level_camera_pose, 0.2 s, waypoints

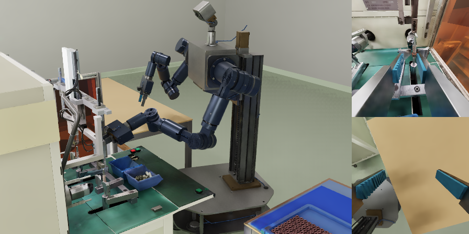R -220 797 2458, -29 95 -9, -25 2 97, 92. L -363 751 1680, -81 33 -49, -52 0 86, 23. Base. Camera 917, 0 34 94, 100 0 0
R445699865471595491475502597092 L409688670419533451448500586023 B500500500

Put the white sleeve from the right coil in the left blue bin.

L402687670418527450448500585022
